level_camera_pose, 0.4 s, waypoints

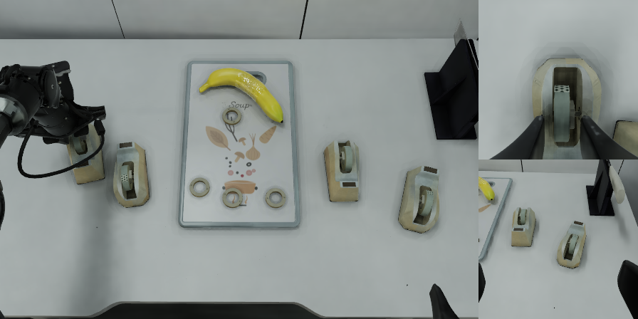R 299 619 93, -4 48 88, 100 -2 5, 99. L -309 804 411, -4 99 14, 97 0 25, 26. Camera 875, 0 91 41, 100 0 0
R575655273496548588600498505099 L423701353496599514597500525026

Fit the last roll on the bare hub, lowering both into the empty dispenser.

R575655273496548588600498505100 L423694350496599517597500525065
